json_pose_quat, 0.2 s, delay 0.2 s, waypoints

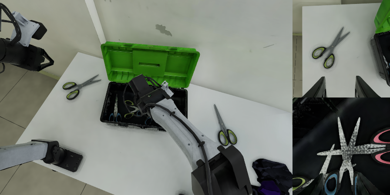R 324 -5 88, 37 3 -93, -42 -89 -20, 37. L 274 354 316, 49 0 -87, -2 -100 -1, 33. Camera 78 -60 718, 40 13 -91, 32 -95 0
{"right": {"position": [0.324, -0.005, 0.088], "rotation": [0.061, -0.955, 0.229, -0.180], "gripper": 0.037}, "left": {"position": [0.274, 0.354, 0.316], "rotation": [0.005, -0.967, 0.010, -0.253], "gripper": 0.033}}

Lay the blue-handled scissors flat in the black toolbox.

{"right": {"position": [0.326, -0.004, 0.074], "rotation": [0.063, -0.955, 0.229, -0.179]}, "left": {"position": [0.273, 0.354, 0.317], "rotation": [0.008, -0.968, 0.009, -0.249]}}
